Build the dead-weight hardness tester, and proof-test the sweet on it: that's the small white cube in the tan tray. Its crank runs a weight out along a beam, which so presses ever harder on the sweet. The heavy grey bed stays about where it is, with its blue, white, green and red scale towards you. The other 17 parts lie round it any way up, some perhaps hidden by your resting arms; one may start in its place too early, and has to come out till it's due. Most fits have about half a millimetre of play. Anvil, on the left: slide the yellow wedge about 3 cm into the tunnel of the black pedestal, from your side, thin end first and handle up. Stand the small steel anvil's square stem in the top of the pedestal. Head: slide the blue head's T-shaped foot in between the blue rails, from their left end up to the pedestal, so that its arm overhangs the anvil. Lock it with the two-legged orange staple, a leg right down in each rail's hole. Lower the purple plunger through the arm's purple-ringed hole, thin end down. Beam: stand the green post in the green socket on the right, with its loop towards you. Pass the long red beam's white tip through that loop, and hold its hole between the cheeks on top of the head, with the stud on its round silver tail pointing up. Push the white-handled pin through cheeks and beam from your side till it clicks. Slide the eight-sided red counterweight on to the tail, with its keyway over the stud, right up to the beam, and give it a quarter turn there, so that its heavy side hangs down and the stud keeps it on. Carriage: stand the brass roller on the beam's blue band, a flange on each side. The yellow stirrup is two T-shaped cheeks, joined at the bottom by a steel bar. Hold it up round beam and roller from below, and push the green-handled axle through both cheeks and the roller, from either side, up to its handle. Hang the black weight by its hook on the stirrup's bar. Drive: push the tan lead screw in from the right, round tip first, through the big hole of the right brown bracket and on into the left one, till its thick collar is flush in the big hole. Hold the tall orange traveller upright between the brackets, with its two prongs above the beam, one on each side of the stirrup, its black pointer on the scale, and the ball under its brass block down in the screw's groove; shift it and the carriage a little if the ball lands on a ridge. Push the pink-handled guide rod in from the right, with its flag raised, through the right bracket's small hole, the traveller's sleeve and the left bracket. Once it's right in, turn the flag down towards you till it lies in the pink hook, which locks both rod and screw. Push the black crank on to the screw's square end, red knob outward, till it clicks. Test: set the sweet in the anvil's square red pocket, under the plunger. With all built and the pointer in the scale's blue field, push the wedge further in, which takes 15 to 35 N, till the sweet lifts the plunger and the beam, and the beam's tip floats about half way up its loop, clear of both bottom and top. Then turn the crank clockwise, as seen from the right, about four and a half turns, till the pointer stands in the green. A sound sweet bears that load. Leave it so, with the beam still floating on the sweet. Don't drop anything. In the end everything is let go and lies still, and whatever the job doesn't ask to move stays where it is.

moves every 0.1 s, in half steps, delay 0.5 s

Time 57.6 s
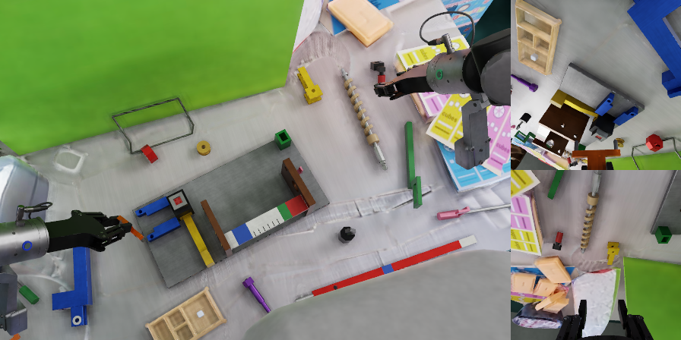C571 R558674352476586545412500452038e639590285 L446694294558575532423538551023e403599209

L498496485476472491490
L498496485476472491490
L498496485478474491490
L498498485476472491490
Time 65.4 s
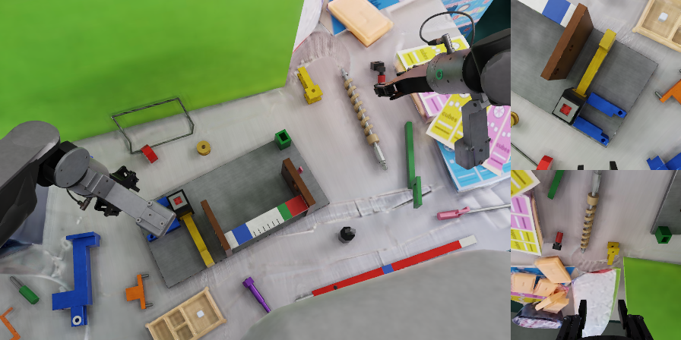C571 R558674352476586545412500452038e639590285 L443710314509599510445513418033e411607240

L507504531503512509500
L501506532503510509500
L506506529504508507500
L504504522502506507500
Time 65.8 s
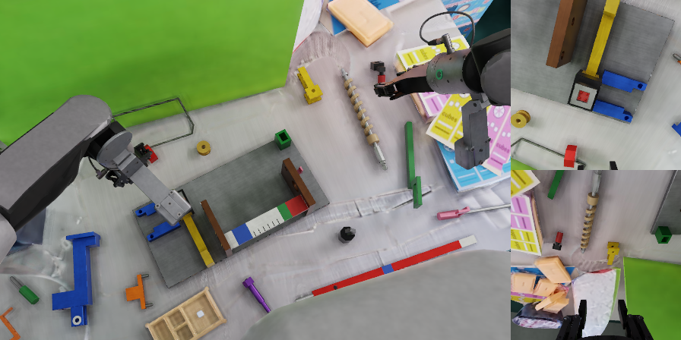C571 R558674352476586545412500452038e639590285 L445710327493599516429506430033e417609251

L501504517501504504500
L500504515501504504500
L500504513503504505500
L503504511503504505500
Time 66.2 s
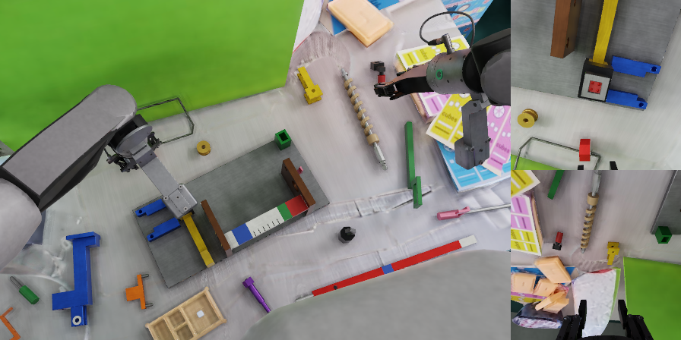C571 R558674352476586545412500452038e639590285 L447712333489598519423503436033e421610256

L502504513501504504500
L501504511
L501502504
hold
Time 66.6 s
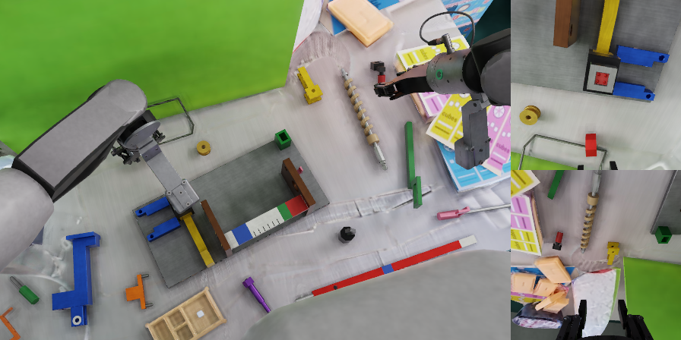C571 R558674352476586545412500452038e639590285 L447712336486597520421501438033e424610259

hold
hold
L494522505502498501500
L491540510502496501500
